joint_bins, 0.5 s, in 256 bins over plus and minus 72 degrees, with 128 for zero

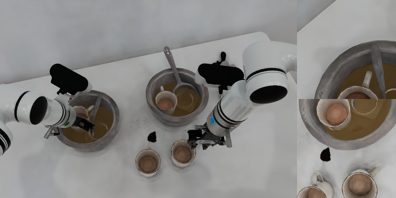R joints 64 76 -151 -97 79 62 -269, 293 -124 137, 3 14 -99, -25 -96 -14, 24. L joints -57 -93 140 49 -75 -48 14, 469 159 73, 28 -17 -94, -70 -71 -8, 24. Camera 118 62 801, 45 -13 -88, -27 -96 0

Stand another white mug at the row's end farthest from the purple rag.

129 127 129 127 129 129 128 100 128 127 128 126 128 129 129 0
